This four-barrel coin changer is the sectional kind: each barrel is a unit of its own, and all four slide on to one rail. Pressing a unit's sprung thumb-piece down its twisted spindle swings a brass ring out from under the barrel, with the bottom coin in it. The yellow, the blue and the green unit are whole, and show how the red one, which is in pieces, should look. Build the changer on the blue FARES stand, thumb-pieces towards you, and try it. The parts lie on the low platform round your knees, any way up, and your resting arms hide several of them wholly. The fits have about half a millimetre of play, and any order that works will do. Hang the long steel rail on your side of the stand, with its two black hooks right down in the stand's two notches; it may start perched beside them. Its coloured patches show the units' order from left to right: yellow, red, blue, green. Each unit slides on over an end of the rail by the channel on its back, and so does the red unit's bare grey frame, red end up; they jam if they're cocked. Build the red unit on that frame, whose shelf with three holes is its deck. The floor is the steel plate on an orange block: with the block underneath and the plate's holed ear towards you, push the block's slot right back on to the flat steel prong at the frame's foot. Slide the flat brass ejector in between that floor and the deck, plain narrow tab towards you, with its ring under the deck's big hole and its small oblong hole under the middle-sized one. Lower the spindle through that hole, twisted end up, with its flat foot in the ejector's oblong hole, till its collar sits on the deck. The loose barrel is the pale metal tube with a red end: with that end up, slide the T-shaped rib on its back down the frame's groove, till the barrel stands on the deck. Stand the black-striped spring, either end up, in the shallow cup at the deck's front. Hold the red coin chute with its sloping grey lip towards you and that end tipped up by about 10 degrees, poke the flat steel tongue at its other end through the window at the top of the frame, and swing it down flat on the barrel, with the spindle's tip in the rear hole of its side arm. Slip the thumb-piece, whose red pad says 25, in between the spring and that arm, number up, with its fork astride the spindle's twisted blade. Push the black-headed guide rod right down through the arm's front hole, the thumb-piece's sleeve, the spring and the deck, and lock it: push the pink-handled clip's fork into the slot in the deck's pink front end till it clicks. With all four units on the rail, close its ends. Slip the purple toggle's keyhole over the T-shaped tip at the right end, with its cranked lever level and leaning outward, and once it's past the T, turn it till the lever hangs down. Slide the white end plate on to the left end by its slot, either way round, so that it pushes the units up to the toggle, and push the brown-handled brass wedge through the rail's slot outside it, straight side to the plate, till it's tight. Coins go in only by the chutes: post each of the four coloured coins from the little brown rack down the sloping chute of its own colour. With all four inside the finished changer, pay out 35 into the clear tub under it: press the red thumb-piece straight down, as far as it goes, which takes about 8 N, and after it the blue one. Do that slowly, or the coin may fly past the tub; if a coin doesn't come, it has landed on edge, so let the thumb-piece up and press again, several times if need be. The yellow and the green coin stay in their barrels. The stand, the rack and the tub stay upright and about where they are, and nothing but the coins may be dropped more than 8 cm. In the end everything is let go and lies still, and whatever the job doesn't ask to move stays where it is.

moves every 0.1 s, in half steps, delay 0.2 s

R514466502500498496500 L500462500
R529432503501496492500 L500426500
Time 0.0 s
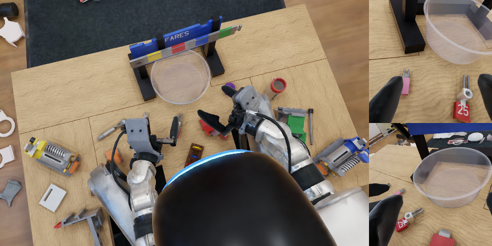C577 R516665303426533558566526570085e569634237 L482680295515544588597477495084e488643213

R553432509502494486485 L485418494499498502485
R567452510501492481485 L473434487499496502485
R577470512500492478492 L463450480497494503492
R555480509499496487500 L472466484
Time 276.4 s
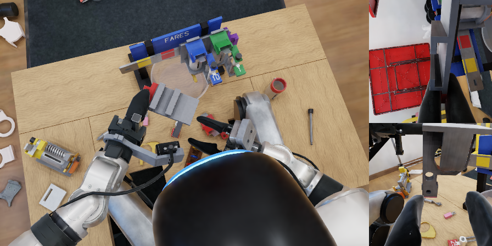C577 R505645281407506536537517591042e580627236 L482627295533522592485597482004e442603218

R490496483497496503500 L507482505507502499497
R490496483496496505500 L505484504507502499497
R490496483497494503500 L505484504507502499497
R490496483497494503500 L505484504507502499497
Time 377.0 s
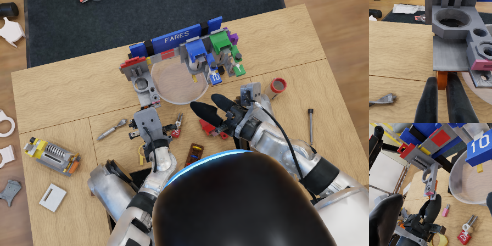C577 R510652299423526558554575539085e578629242 L474676303469534589594500533009e473639226

L497500507
L497498507
L496498509
L496498509
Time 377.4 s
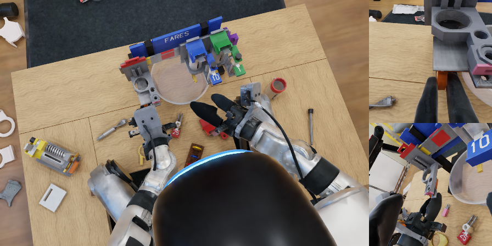C577 R510652299423526558554575539085e578629242 L474676304468534589594500533009e474639227

L497498507
L500498504
L498498504
L498498504
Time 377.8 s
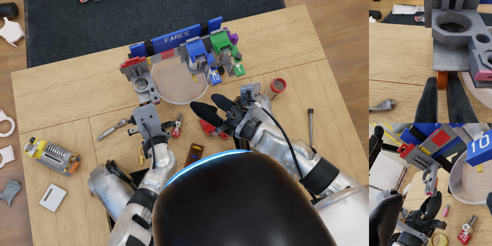C577 R510652299423526558554575539085e578629242 L473676305469534589594500533009e474639227

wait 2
L499498508
L497498514
L494498515
L494498515
L494498515
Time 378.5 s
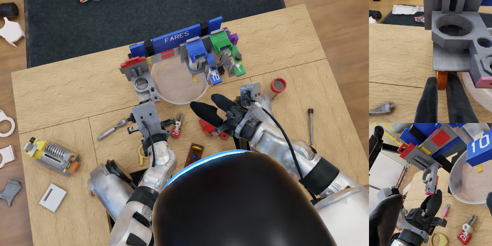C577 R510652299423526558554575539085e578629242 L473676306469534589594500533009e474638229

L494498515
L494498515
L494498515
L494498515
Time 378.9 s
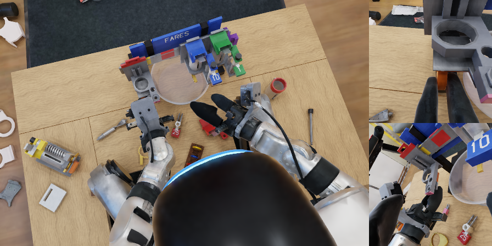C577 R510652299423526558554575539085e578629242 L472676309469534589594500533009e475638231

L494498515
L494498515
L495498513
L493498512
